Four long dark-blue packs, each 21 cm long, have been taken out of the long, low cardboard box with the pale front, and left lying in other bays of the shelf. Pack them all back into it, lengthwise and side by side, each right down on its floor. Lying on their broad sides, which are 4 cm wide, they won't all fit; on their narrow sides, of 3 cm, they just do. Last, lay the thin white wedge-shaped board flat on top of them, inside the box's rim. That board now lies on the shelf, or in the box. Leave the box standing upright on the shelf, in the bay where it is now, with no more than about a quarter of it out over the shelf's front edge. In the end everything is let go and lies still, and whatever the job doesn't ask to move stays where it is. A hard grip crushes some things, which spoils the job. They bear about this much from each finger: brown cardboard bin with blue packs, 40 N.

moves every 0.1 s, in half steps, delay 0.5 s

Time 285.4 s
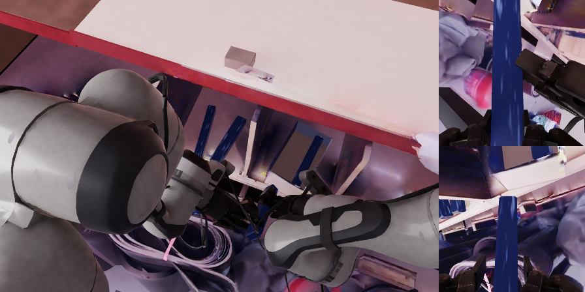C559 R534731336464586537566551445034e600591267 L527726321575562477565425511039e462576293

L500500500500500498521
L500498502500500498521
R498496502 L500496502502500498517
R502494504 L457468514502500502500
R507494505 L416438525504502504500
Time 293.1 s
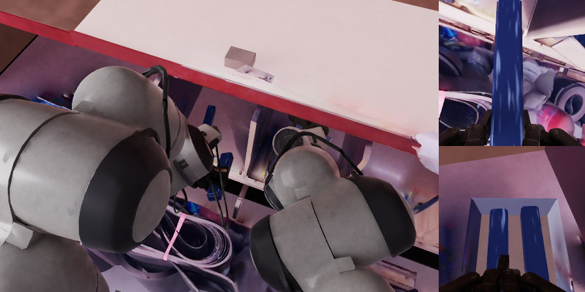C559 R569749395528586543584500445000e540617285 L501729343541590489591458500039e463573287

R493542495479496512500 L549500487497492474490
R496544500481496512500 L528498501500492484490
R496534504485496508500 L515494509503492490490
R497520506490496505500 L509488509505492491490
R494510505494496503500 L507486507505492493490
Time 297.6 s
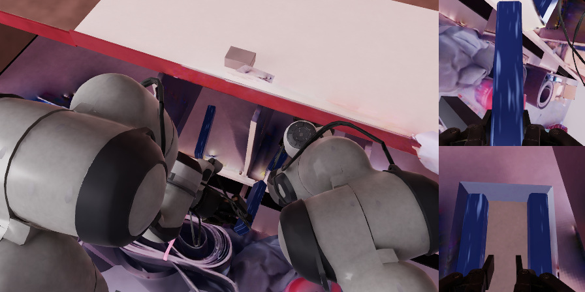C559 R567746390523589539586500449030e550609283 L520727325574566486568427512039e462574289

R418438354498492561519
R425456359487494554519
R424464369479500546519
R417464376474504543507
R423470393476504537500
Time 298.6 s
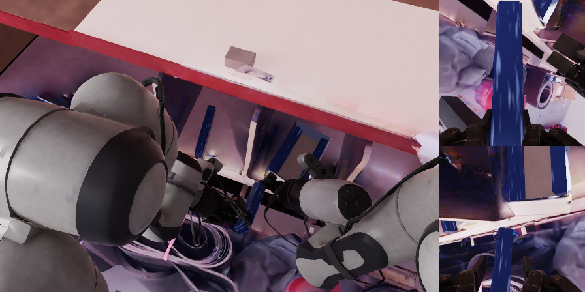C559 R535726342469587539572548449049e579584265 L520728325574566486568427512039e462574289

R483488510501504508500
R485488512501504508500
R487488511501502506500
R491490511
R495492513
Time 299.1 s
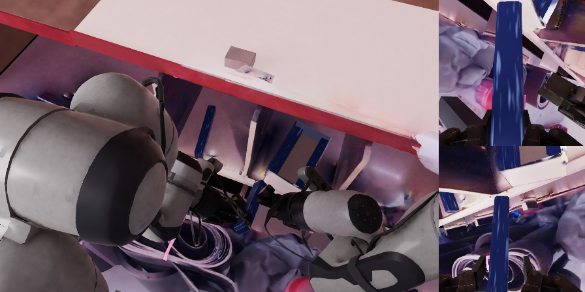C559 R533724335464586535568550446049e588583261 L520728325574566486568427512039e462574289

R501496510
R503500506
R502504502
R500504500
R498504498
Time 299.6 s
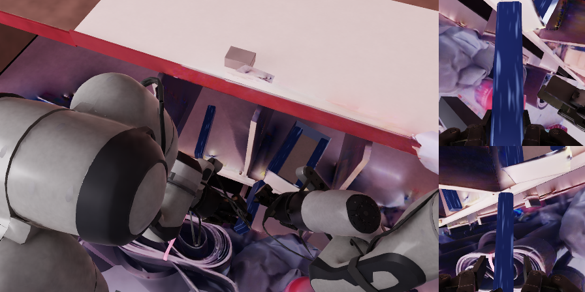C559 R530723335462585535566552446049e588583261 L520728325574566486568427512039e462574289

R498504498
R500504500
hold
hold
hold
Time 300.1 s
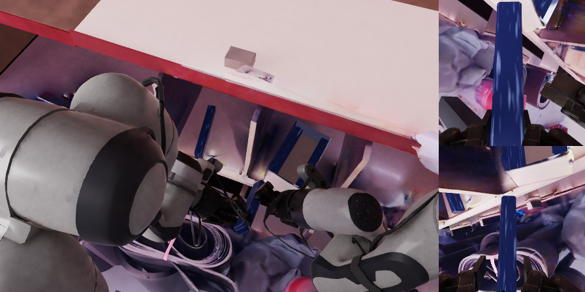C559 R531722336462585536566553446049e588583261 L520728325573566486568427512039e462574289

hold
hold
R492520505
R485538512500502500500
R476554519
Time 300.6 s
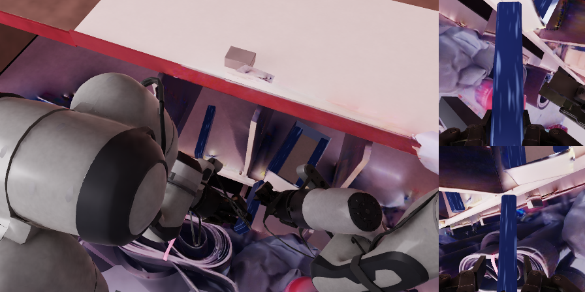C559 R531723336461585536565553446049e588584263 L520728325573566486568427512039e462574289

R468562523
R468556523
R476550525
R492532521e488530535
R502516518e496518521
R507506513
R505498510
R505496508506502501460
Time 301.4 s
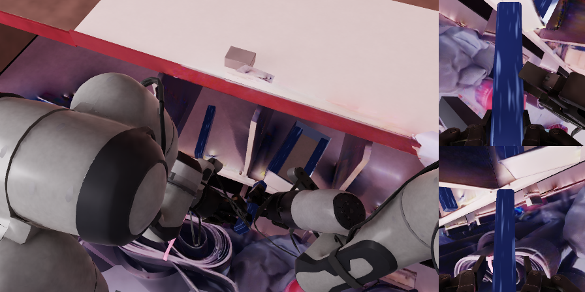C559 R525732338461586534565551444049e583588270 L519728325573566486568428512039e462574289

R505496508506502501460
R504498502504500500460
R504500496502500500466
R504500496500500500470 L498502498
R503500494500500500470 L496506496
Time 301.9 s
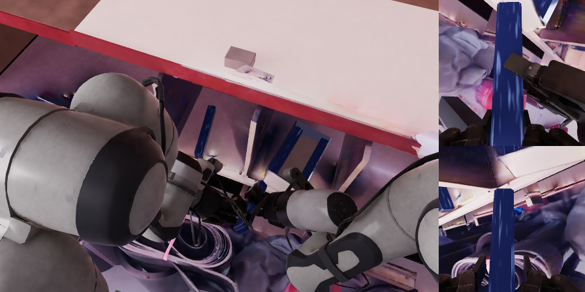C559 R525735340461585534565552444049e582591273 L519728325573566486568428512039e462574289

R504500496500500500470 L496506498500500500521
R504500496 L496506498500500500521
R504500496 L496506498500500500521
R502498496 L496504498500500500517
L458472506
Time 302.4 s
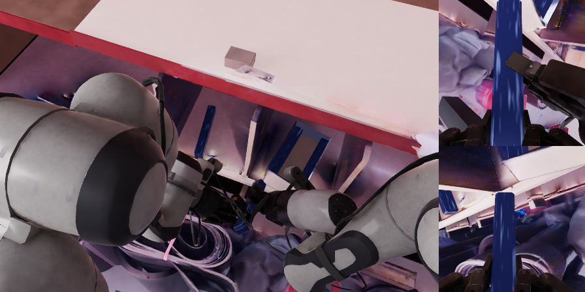C559 R525734341461585536565553445030e582592274 L519728325573567486568428512039e462574289

R498496504 L421442516502502502500
R498496504 L402442558508500519500
R498496504 L397448595514498535500
R526470536508502483490 L421462627521496550500
R551442565519504466490 L445476648526494556500
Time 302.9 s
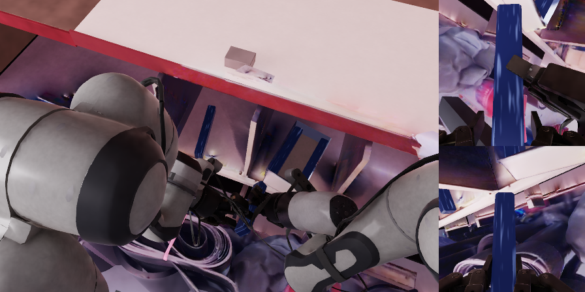C559 R526735339461585536565553445030e582592274 L518728325573567485569428511060e461573288

R578424594527502453490 L470492660528492557490
R586406608533498446490 L487506662530492557490
R588414614530496445490 L497526663534492553490
R594436615524494443490 L501544665535492549500
R598486612510498443490 L497566663541494542500
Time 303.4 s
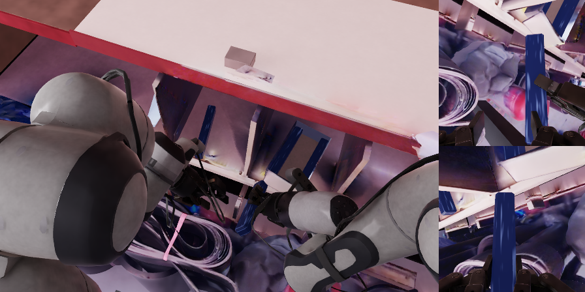C559 R529735342465585538566552446030e578590272 L499723342555583490584445502060e459571283

R596526615498502442490 L489582664544496540500
R578564609488506447490 L480592661549502531500
R561590606485508449490 L476596657551506525500
R538594593486508457490 L475594647550510515500
R527586582486506463490 L474588641547514507500
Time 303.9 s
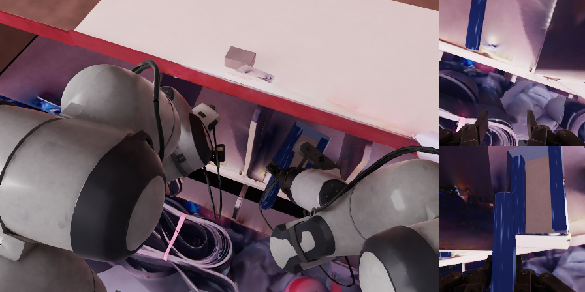C559 R548723361495584554582534454030e558586266 L495724371521597514598479494050e465575290

R515556563493504475490 L477572623538514498500
R507524548499504486490e445558512 L479556607530514495500
R505500534501504492490 L486532576519508494500
R500488524 L497512549512502495500
R496484519 L511498525506500495500
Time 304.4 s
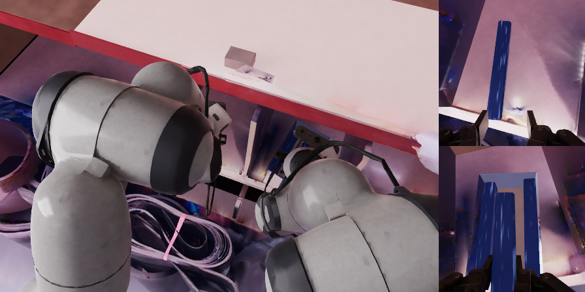C559 R560736373521587544586505449030e539597270 L490739397507589545599500484050e471591311

R498484518 L517490512
R497488514 L515490509
R497494508 L507492507
L501494506
R502504500 L498496504
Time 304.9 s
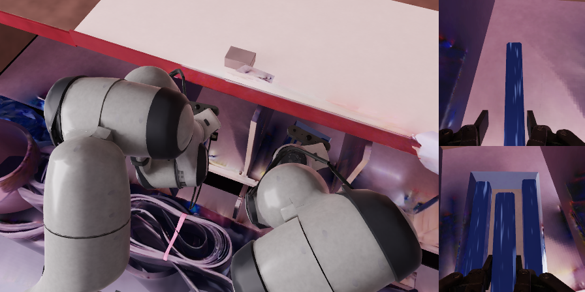C559 R562741377526586543585501447030e532606273 L486747409510583555598502479050e465605325

R504506500 L496498500
R504504502 L496498500
hold
hold
hold
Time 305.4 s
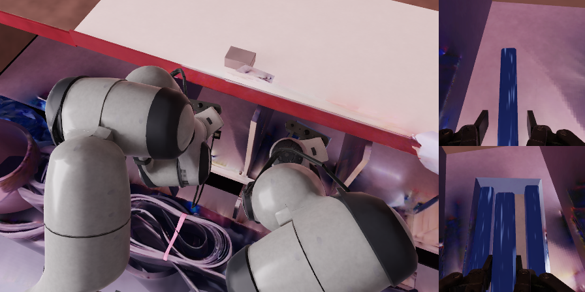C559 R561739379527586543585500447030e530606272 L488746410512582556598501478050e465605325

hold
hold
hold
hold
R510504519500502502490 L501516510
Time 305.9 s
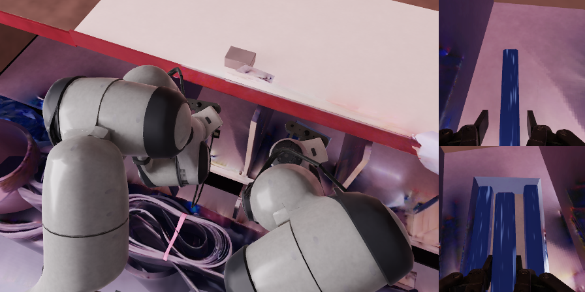C559 R561739379528586543585499447030e530607273 L488746411512582556598500479050e464606326

R518510538500506502490 L504532520
R528516555500506502490 L507548531
R531522565498506502490 L510562537
R533526567 L510566537
R531526565 L510564535
R519522546 L507548525
R509516527 L504534518
R497526512 L503522512
R492538505 L503514508
R490550501502500500490 L503512506500500502460
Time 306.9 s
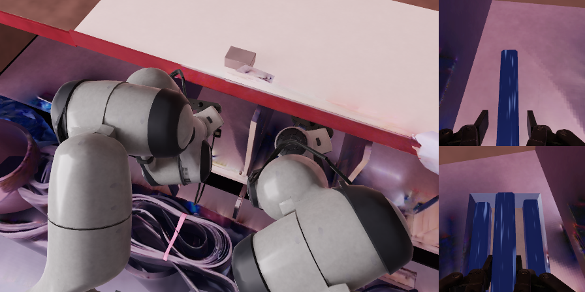C559 R568741389529586542583499444030e533611277 L489752415512582556598500479050e465611328

R492556499506500497490 L502514504498500502460
R486546505508500497490 L502514502498500502460
R479532510508502499490 L502512502498500500466
R472518517506504501490 L500510502500500500471
R468506521506504501490 L500512500500498498471
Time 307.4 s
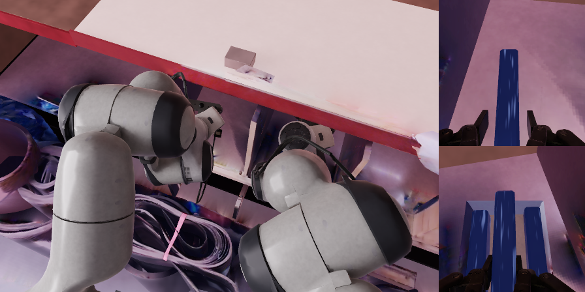C559 R569744392529586542583499445030e534615281 L489754417512582556598500479050e465615330

R478500516504504502490 L499482492502498498471
R489500509504506502490 L500452484504498498490e502460480
R498502504502506502490 L505438435494504503490
R500502502502506502490 L513424388483510508490
R500502502502506502514 L516418340471514511490
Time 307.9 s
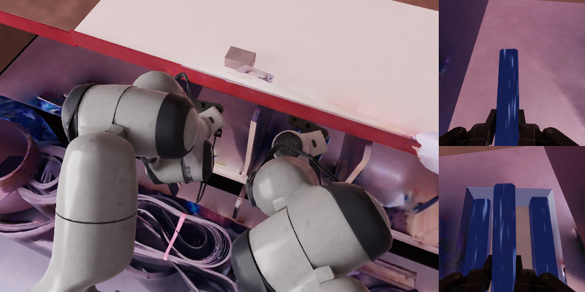C559 R566750393529585544585498447030e532620282 L489754417512582556598501478029e466614330

R500502504502506502506 L511412312465516512490
R500502502502506502506 L501410299463516512490
L493412294465516514490
R498476478 L491418294467518513490
R495448456 L493420298471518511490
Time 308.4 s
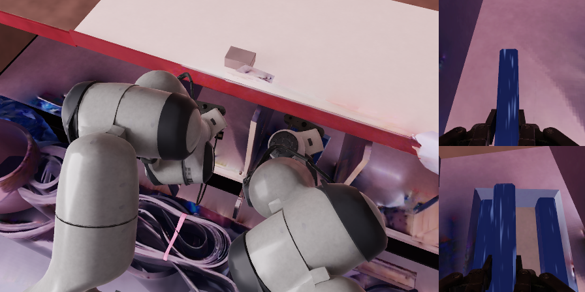C559 R564749394529585545585499447030e531621281 L492752409512585551596502473029e468608325

R500440401 L506422302475518509490
R502438349496498500500 L514422308479518506490
R506448306 L536424321484518504490
R510456282494498505500 L555424333490516501490
R517464273495496507524 L589432368500510496490
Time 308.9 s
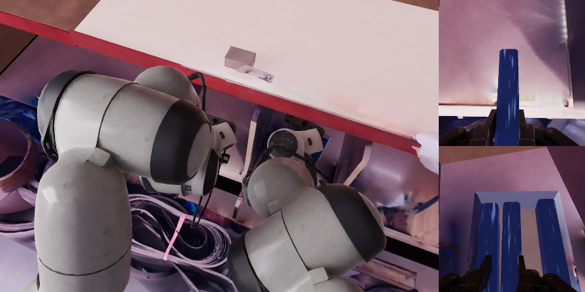C559 R564747395530584546583500445036e530619279 L496743377510596528593502462029e472588307

R523470274493494509524 L616440399505506491490
R544476286489488511524 L637456448513506489490
R562478299485484514511 L643470487519504488490
R582476325480478518500 L642486535525502487490
R599468349478474522500 L640502570529502489490
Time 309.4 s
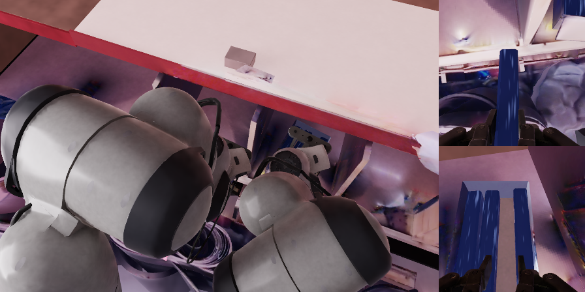C559 R566740371532583546583499445036e527608271 L505734349508598516587501451029e476576288

R612454376478472522500 L635522599531502491490
R616440393482470522500 L629536615531500493490
R603434407488470519500 L621544624529500493490
R585438413490472515500 L616546629529500493490
R556446424493476511500 L595540617525500491490
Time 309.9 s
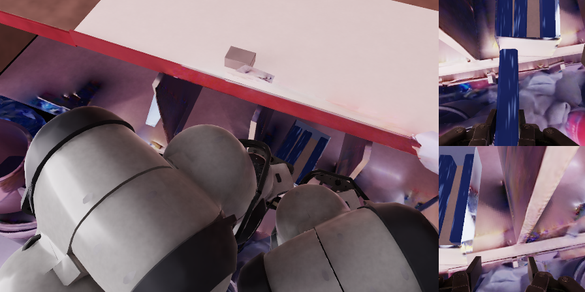C559 R583742339528587540585496448060e541594267 L533728344517595526585499448029e485577279

R532454438495478509500 L577532601521500492490
R496464462499480506500 L557522583517500492490
R476470478501482506500 L546514574515500492490
R463474490500484504500 L526502554509498493490
R459478492500484504500 L512494537505498493490
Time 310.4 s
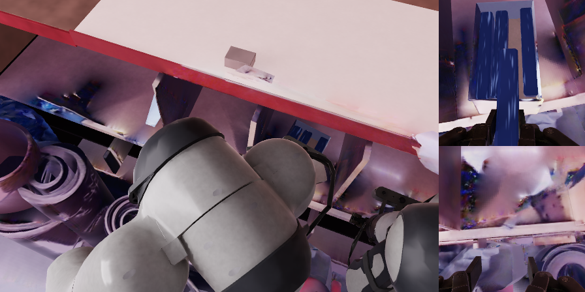C559 R611736321518593531590497456060e573583264 L556735364521589541584505446029e504591284

R461476494502486504500 L502488522504496496490
R465474494502486504500 L497484512504498496490
R473474495504490504500 L495484507
R484474498504494504500 L494486505
R494476503 L492488503
